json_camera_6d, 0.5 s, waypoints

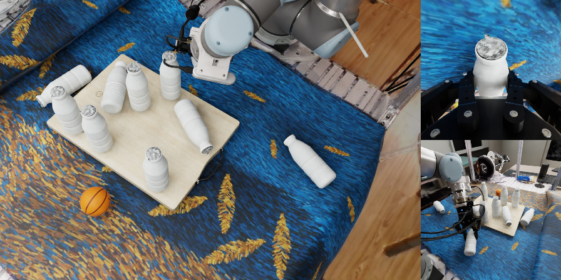R -26 -231 968, -15 -14 98, -97 -15 -17, 44. Camera 765, 6 -50 -87
{"arm": {"position": [-0.026, -0.231, 0.968], "rotation": [-0.172, 0.979, 0.112, -0.974, -0.151, -0.171], "gripper": 0.044}}

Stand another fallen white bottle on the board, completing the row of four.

{"arm": {"position": [-0.008, -0.186, 0.816], "rotation": [-0.265, 0.900, -0.346, -0.938, -0.324, -0.125], "gripper": 0.004}}
